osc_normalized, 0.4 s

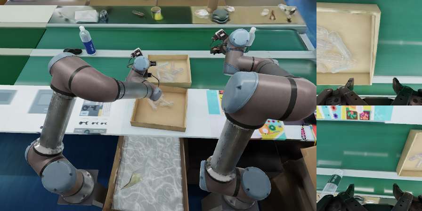R 721 -359 230, 61 -4 -79, -1 100 -6, 87. L 777 102 74, 71 1 -71, -2 100 0, 87. Camera -159 -32 1011, 54 4 -84, 4 -100 -2

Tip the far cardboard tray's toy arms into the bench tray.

[0.155, 0.546, -0.518, 0.052, -0.107, 0.014, -0.99, 0.000, 0.000, 0.000, 0.000, 0.000, 0.000, -1.00]
